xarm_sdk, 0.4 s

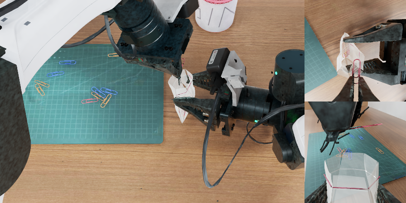R 369 -16 70, 32 93 -19, 94 -33 -2, 48. L 368 5 140, -1 -38 -93, -35 -87 36, 7. Camera -22 7 715, 50 5 -87, 4 -100 -3
right.set_servo_cartesian([368.7, -16.4, 70.2, -172.6, -79.2, 63.5])
right.set_gripper_position(437)
left.set_servo_cartesian([368.4, 4.8, 139.7, 158.8, -6.9, -19.3])
left.set_gripper_position(62)

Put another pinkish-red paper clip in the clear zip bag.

right.set_servo_cartesian([368.7, -16.5, 70.1, -172.6, -79.2, 63.4])
right.set_gripper_position(391)
left.set_servo_cartesian([365.1, 3.4, 128.7, 158.5, -4.8, -18.8])
left.set_gripper_position(24)
